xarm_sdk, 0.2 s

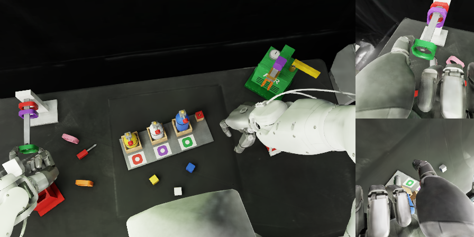R 388 -186 100, -28 0 -96, -95 -14 28, 41, tips -55 -70 201, -52 -119 200, -27 -76 100, -7 -79 93, 14 -82 85. L 463 400 130, 95 22 -24, -2 -70 -71, 51, tips -51 66 198, -50 128 198, -26 77 98, -6 78 94, 16 80 88. Camera 170 25 1028, 32 -6 -94, -18 -98 0
right.set_servo_cartesian([387.9, -186.2, 99.7, 163.7, 2.3, -82.0])
right.set_gripper_position(363)
right.move_thumb(-55.0, -69.7, 200.7)
right.move_index(-51.8, -119.1, 200.0)
right.move_middle(-27.4, -76.0, 99.8)
right.move_ring(-7.0, -78.7, 92.6)
right.move_little(13.9, -82.0, 84.5)
left.set_servo_cartesian([463.2, 399.6, 129.6, -108.5, -41.5, -64.6])
left.set_gripper_position(446)
left.move_thumb(-51.1, 65.7, 197.8)
left.move_index(-50.3, 128.4, 198.5)
left.move_middle(-25.8, 77.2, 98.4)
left.move_ring(-5.5, 78.3, 94.0)
left.move_little(15.9, 80.5, 88.2)

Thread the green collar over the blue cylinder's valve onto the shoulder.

right.set_gripper_position(380)
right.move_thumb(-55.0, -70.2, 200.6)
right.move_index(-51.6, -118.8, 199.9)
right.move_little(13.9, -81.9, 84.6)
left.set_servo_cartesian([455.2, 400.4, 129.9, -108.4, -41.4, -64.5])
left.set_gripper_position(50)
left.move_thumb(-51.2, 65.6, 197.8)
left.move_middle(-25.8, 77.2, 98.5)
left.move_little(15.9, 80.4, 88.2)
